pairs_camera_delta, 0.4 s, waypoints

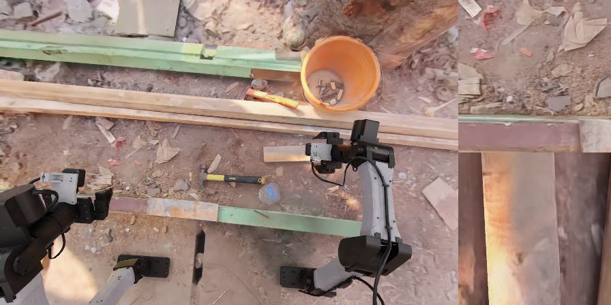R 314 -2 804, -36 -5 93, 3 -100 -4, 94. L -367 105 591, 4 -33 94, 100 6 -2, 94. Camera 914, -3 -19 -98

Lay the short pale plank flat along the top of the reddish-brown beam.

R: position x=-2 y=+8 z=+67 rotation rx=-1.8 ry=-1.0 rz=-1.3
